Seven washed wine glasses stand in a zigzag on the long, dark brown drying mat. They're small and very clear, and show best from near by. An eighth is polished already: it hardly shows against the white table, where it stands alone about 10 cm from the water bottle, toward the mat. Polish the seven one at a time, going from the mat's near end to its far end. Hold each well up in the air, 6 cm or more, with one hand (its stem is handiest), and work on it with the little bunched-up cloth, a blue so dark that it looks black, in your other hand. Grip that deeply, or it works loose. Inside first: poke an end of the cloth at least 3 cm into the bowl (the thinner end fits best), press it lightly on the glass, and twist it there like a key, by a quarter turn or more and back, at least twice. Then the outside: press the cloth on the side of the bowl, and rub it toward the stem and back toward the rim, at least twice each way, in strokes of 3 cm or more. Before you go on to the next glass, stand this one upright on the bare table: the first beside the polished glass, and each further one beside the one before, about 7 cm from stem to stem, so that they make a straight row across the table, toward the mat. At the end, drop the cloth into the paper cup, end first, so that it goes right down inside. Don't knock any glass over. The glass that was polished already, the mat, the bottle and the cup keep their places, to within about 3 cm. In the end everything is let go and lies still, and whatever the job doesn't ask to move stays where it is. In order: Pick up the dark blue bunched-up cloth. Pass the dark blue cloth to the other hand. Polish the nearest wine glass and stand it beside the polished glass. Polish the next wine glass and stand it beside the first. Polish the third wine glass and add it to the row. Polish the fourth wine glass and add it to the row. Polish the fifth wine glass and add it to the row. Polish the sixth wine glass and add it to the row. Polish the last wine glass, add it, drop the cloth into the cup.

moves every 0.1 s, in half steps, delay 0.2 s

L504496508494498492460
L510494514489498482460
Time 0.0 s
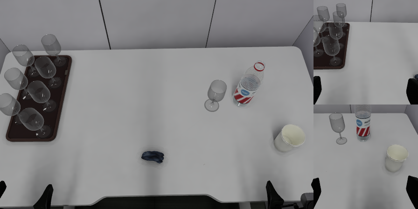C562 R576658283498551586600502502100 L428649281509546588600496492101

L521488532474494462467
L531480548464490448486
L544480560458484440495
L550482567456480440500
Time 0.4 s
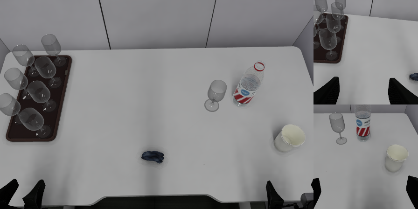C562 R576658283498551586600502502100 L429649285513556582598480498053

L559492572453476443500
L564500575450474446500
L574512578446468451500
L574522578446464459500
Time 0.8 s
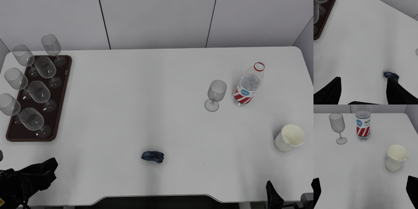C562 R576658283498551586600502502100 L438649295526571565586452519053

L582536577444462465500
L588546572443460469500
L599562564442456473500
L606574557442454477500
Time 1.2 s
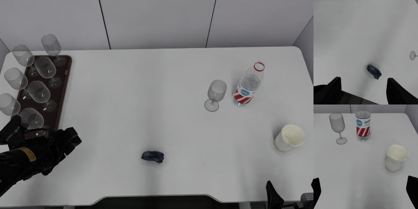C562 R576658283498551586600502502100 L450656307529585545569449552053

L609588546444452484500
L608596537445452489500
L606602524449450496500
L603608514451452501500
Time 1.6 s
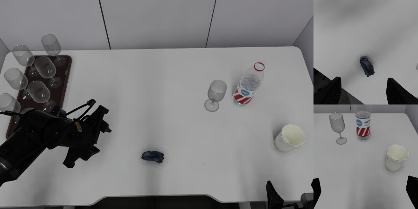C562 R576658283498551586600502502100 L466671315527594521548468582053

L592606502456454505500
L582602495462458507500
L561576492473468506500
L544554493482478505500
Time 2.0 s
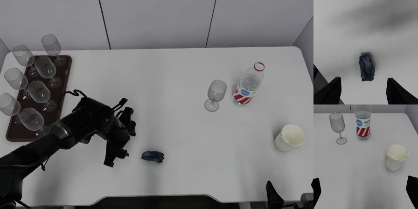C562 R576658283498551586600502502100 L481690316520598502525493597053

L527526496491486501500
L517510499496492499500
L513502500
L511500499
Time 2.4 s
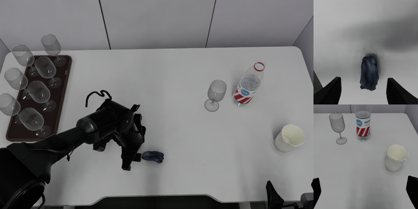C562 R576658283498551586600502502100 L485696316517598497516500599053

L511502499
L511502499
L509502499
L505500497
hold
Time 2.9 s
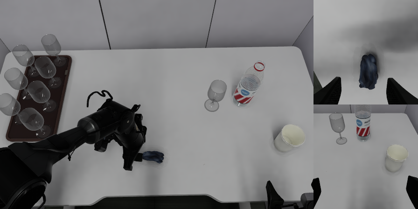C562 R576658283498551586600502502100 L486697316518598497515501599053

hold
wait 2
L505514504500504500500
L508528507
L513550511500508500500
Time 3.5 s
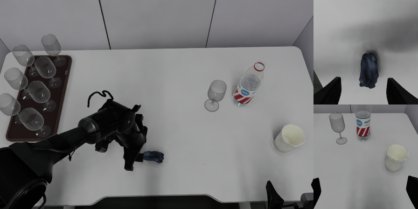C562 R576658283498551586600502502100 L486697316518598496515501599053

L517566512500510500500
L516564509500510500500
L515556505501508498500
L512544502
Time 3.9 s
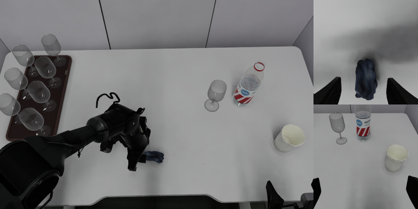C562 R576658283498551586600502502100 L488707317517598495518502598053

L509538499
L503528497
L500522494
L496514492
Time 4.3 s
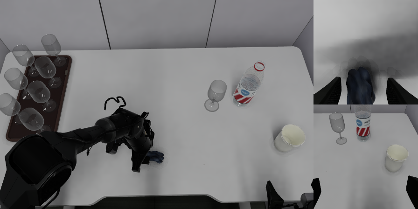C562 R576658283498551586600502502100 L491713318519598496519501598053

L494510492
L494508492
L494506492
L492506491
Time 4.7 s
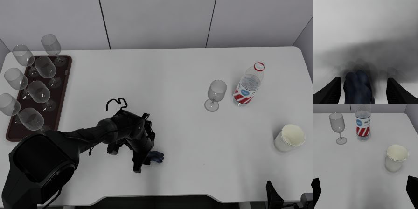C562 R576658283498551586600502502100 L491714318519598496519500598053

L494504494
L497502497
hold
hold
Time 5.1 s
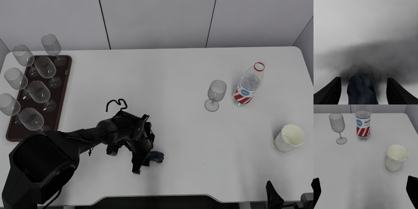C562 R576658283498551586600502502100 L491715317518598495521501598053

L500500500500498500460
L500500500500500500460
L500500500500500500463
L499500502500500500475
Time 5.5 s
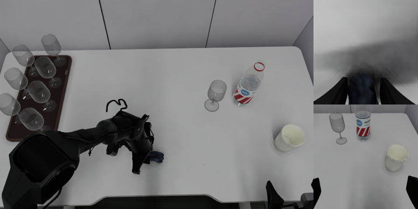C562 R576658283498551586600502502100 L491715317518598495521501598026

L500500500500500500475
L500500500500500500476
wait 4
R490492518503496505460 L496484501
R478484535505494512460 L493466502
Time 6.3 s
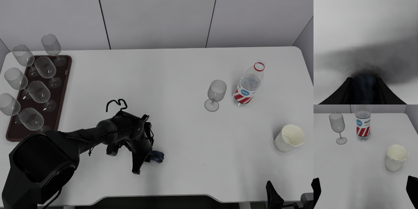C562 R576658283498551586600502502100 L491715317518598495521501598025

R450472570510486526471 L484420497
R427464596512480540490 L475380492
R401464605514476549500 L475352500509510490490
R387466602514476555500 L475344511519520481490
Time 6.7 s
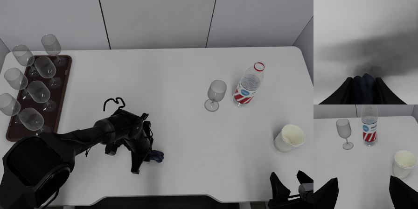C562 R570656292486548587599513509057 L490706316519598494521502598025

R374476585509476557500 L476354524535536469490
R365482572506476561500 L479362531546546462490
R358492551499474561500 L479376531552548464490
R354498537497474562500 L480386529554544469490
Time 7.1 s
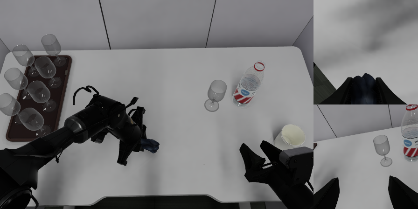C562 R550652307460536584588541525057 L486682319534594505535483592025

R353508513490472562500 L484414522545532479490
R351514494488468563500 L488436517534520486490
R361518470485466558500 L493464510520510492490
R374518455485468554500 L496480507512504495490
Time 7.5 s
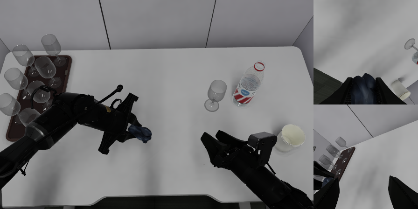C562 R526655311437524574564569532057 L484667322549586518549457576025

R410516460485476539500 L496486505507500498490
R442506471490484530500 L496488505
R473500485494492517500 L498488506
R488500492497496510500 L498488506
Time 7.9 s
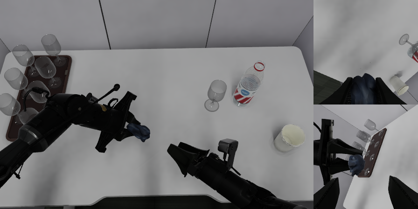C562 R509659306423515562543584534057 L484666322550584519550454573025

R495500496 L498490506
R497502497 L498494506
L499496504
L499496504
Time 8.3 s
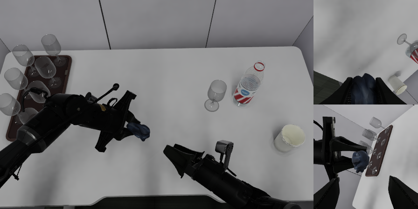C562 R507659305421512561537587532057 L483665323551584520549453573025

hold
hold
hold
hold
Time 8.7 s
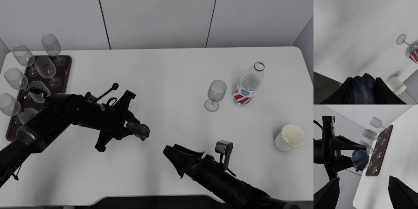C562 R507659305421511560537587532057 L483665323551584521549452573025

R490500505
R479500512
R458498526
R439492539
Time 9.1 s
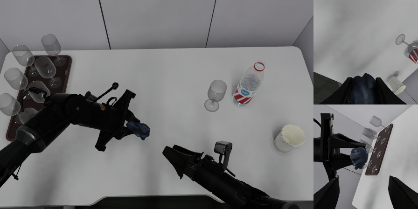C562 R506661305421513560538587532057 L483665323551584521549452573025

R437490545
R442490542
R454492538
R462494532
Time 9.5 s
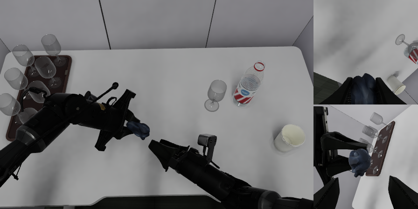C562 R496661310420513559538587532057 L483665323551584521549452573025

R469496530
R472494527
R480494523
R488492519
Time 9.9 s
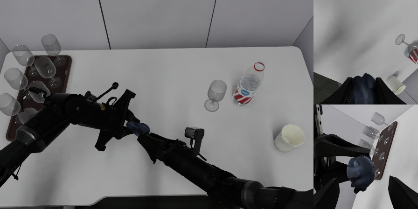C562 R490662315420513559537587532057 L483665323551584521549452573025

R494494513
R497494510
R498494508
R499492508
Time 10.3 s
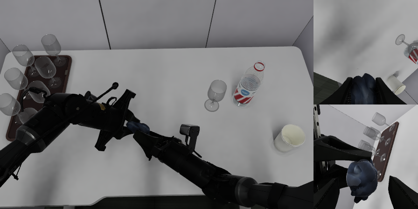C562 R488662316420512559537587532057 L483665323551584521549452573025

R499492508
R500494506
R501498504
hold
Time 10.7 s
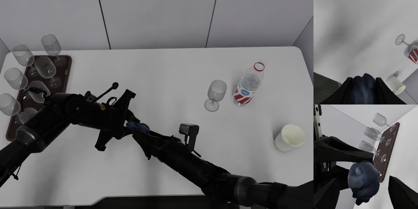C562 R488661316420512559537587533057 L483665323551584521549452573025

hold
hold
R500500500502500501460
R500498500502500501460
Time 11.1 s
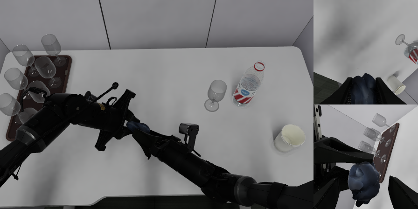C562 R488661316420512559537587533057 L483665323551584521549452573025

R500498500500500500460
R500498500500500500470
R500498500500500500471
R500498500500500500471
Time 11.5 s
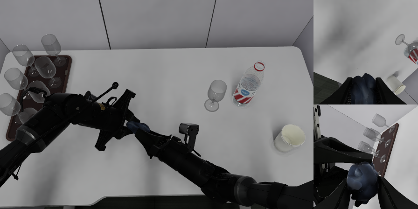C562 R488661317421512560538586533030 L483665323551584521549452573025

R500498500500500500472
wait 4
L501502498500500500522
L501502498500500500522
L501500498500500500517
hold
hold
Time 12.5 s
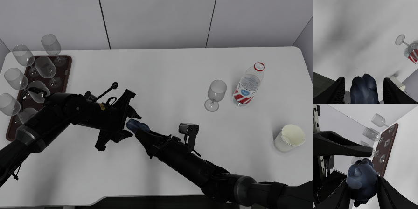C562 R488662317421512560538586533029 L483665323551584521549452573045

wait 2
L492492498
L487482496
L475462488
L463446484
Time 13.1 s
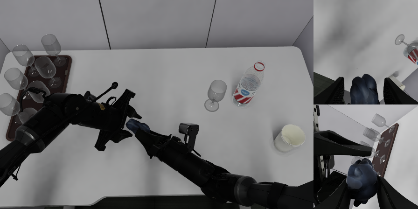C562 R488661317421512560538586533028 L483664323551583522549452573045

L461436485
L461436485
L471452486
L480466489
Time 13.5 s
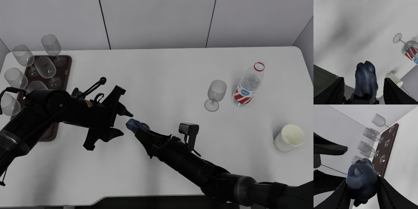C562 R488661317421512560538586533028 L477654321551583522549451573045

L489482494
L494490498
L497494501
L497496501
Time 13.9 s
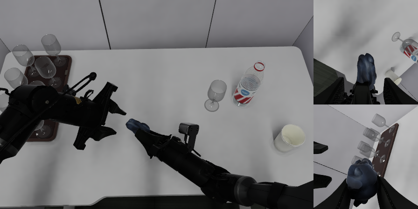C562 R488661317421512560538586533028 L475651319551584521549452573045

L497496501
L497496501
L499496502
hold
hold
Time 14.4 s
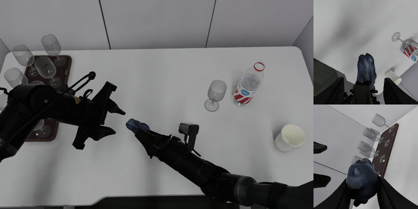C562 R488661317421512560538586533028 L474650320551584521549452573045

hold
hold
L481506513505496504491
L463512524510490509491
L421524548520480521495
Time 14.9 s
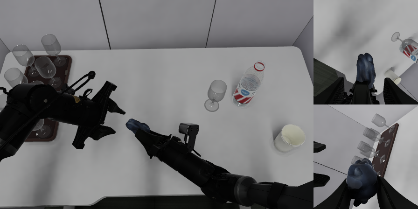C562 R488661317421512560538586533028 L474650320550584522549452573042

L390532567530472531500
R497498503504500495490 L365530574536468537500
R496498505506498489490 L355526573540468540500
R493494510512496475490 L349516563541472543500
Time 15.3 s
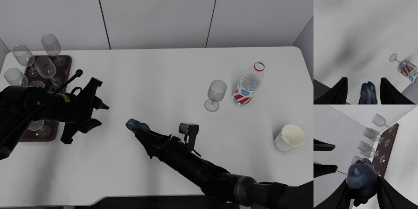C562 R488661317421513560538586533028 L458654329534586538547450573037

R491492516518494464490 L345510557540476545500
R492488518521492454490 L342500546541480549500
R494488517522492452490 L341492537542484553500
R501488515522490450490 L342482521544492560500
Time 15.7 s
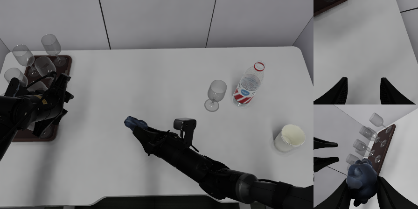C562 R486660318421519559548579538028 L435657337508582557548447570037

R506486514524490451490 L343476510544496565500
R511484512524488453490 L363474494540508572500
R515482511522488452490 L383474483535518574500
R520480509522488452490 L424490467525532573500
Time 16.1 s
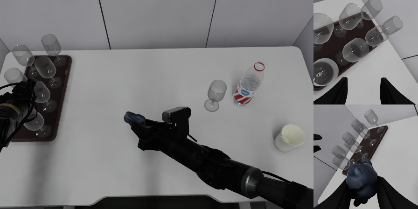C562 R486656321425534557565557550028 L404655339475562575564453561037

R525478508522486452490 L459504457515544572500
R532476506520486452490 L503528451503552562500
R523486505513490466490 L525534462497546541500
R526484504515490467490 L551560451487552534500
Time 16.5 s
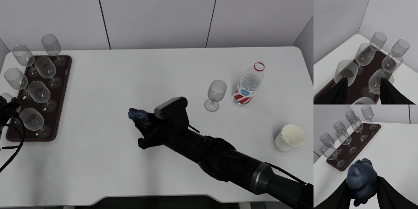C562 R490652322431546556572534561028 L392655332468542585587478544037

R533480502514488463490 L566588444482552524500
R544472501516486457490 L578610439477552518500
R551466498517484453490 L561616467484538510500
R556466495517484453490 L540612494492524504500
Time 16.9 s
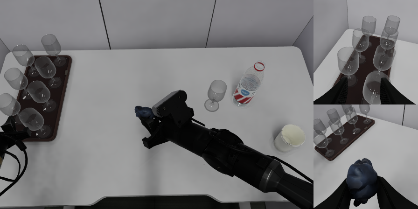C562 R494648322437555555572516567028 L399667323484547587598496520037

R562466491516484451490 L515606511499510502500
R566466490514484450490 L502602520
R569468487511484453490 L500590521
R570470485510484455490 L498580520508498502500
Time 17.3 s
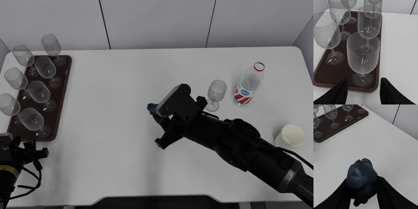C562 R503641321447565554566493574028 L404687323493552585600498509037

R554478488507488466490 L497558516508498502500
R540486492506490475490 L499538510506498502500
R524494497503494484490 L501516503
R513500500502498492490 L504506499
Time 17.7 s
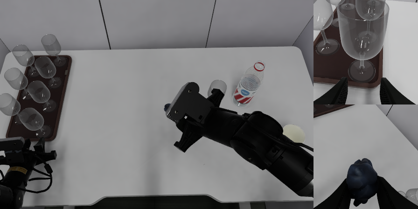C562 R512636318455572553557478579028 L404699326493551586600498509037

R507500504 L505502497
R505500504 L505502497
R505502504 L506502496
R504502506 L506502496
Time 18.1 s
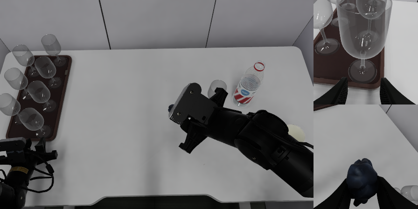C562 R513635318456573552556476580028 L403699326493550586600498509037

R503502503 L503500497
R501502503
hold
hold
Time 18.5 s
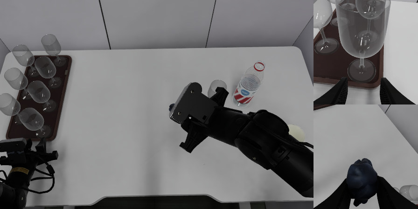C562 R513635318457573553556475579028 L404699326493550587600498510037

hold
L497504510
L493508517
L488518538
L483522560
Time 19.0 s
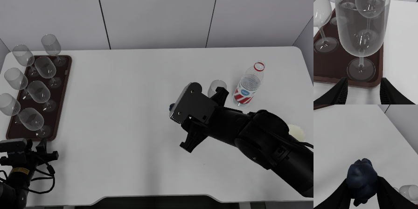C562 R513635318457573553556475579028 L404701326493551586599497510037

L484522562
L489520555
L491514541
L493510535
